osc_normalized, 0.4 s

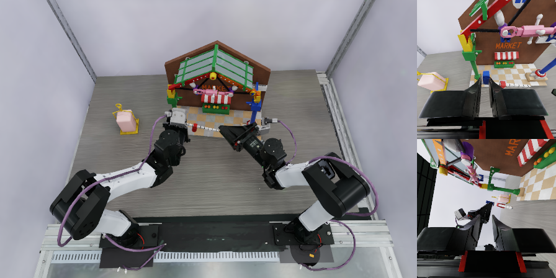R 318 -35 200, 77 63 10, 15 -3 -99, 29. L 368 114 188, 99 -12 -8, -13 -99 -3, 15. Camera -162 7 966, 50 1 -87, -1 -100 -2

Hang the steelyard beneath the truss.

[0.000, 0.001, 0.003, 0.003, -0.003, 0.009, 0.34, 0.076, -0.174, -0.006, 0.001, 0.003, 0.000, 1.00]
